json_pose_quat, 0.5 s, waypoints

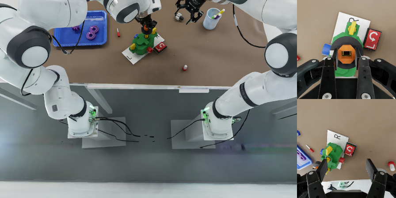R 446 -166 194, -4 42 -91, -53 -78 -34, 78. L 412 21 164, 22 -13 -97, -53 -85 0, 32. Camera -281 14 1001, 31 -1 -95, 1 -100 1
{"right": {"position": [0.446, -0.166, 0.194], "rotation": [0.201, -0.940, 0.266, 0.076], "gripper": 0.078}, "left": {"position": [0.412, 0.021, 0.164], "rotation": [0.033, 0.954, -0.272, 0.123], "gripper": 0.032}}

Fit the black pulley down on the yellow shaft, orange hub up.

{"left": {"position": [0.408, 0.023, 0.162], "rotation": [0.036, 0.954, -0.271, 0.122], "gripper": 0.000}}
